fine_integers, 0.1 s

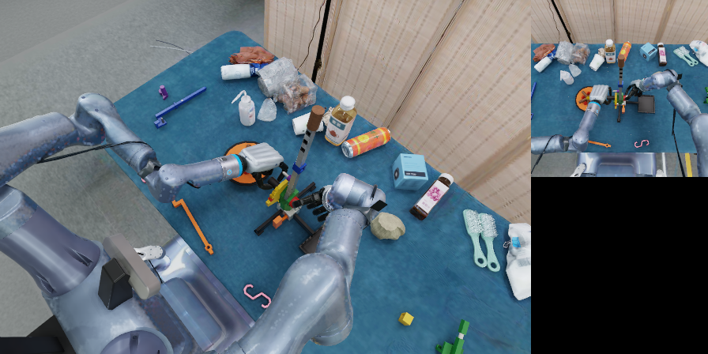R 459 -49 92, -50 72 -49, 70 0 -71, 29, tips -8 95 117, -22 122 143, -24 79 88, -41 80 80, -57 82 66. L 456 35 90, 1 -51 -86, 100 -6 4, 21, tips -1 98 117, 19 118 148, 19 78 80, 37 82 73, 54 83 64. Camera 181 -221 850, 32 34 -89, 73 -68 0
45925,-4857,9210,-17032,-11940,-68,2932,-789,9527,11655,-2152,12190,14307,-2359,7871,8810,-4129,8040,7955,-5674,8249,6561,45599,3546,8958,19739,18440,-4962,2122,-61,9839,11688,1921,11771,14762,1890,7782,8019,3681,8152,7338,5417,8257,6440

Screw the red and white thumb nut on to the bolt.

45859,-5056,9044,-17102,-11968,-11,3786,-794,9517,11678,-2157,12253,14324,-2358,7872,8809,-4123,8042,7941,-5672,8250,6556,45582,3558,8957,19827,18372,-4972,2996,-40,9819,11736,1925,11871,14794,1890,7783,8018,3681,8152,7337,5417,8257,6440
